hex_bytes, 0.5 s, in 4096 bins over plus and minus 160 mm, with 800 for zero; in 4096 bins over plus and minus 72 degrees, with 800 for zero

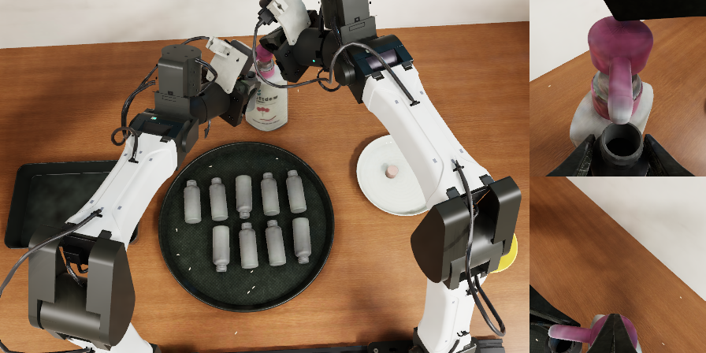R -10 615 493, -71 51 49, 57 0 82, 0. L -43 680 458, 58 49 65, 77 -5 -64, 31. Camera 891, -2 93 37, 100 2 0

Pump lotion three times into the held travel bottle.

6D280F8828057B5827FF78017F98018047FE7FDFFF
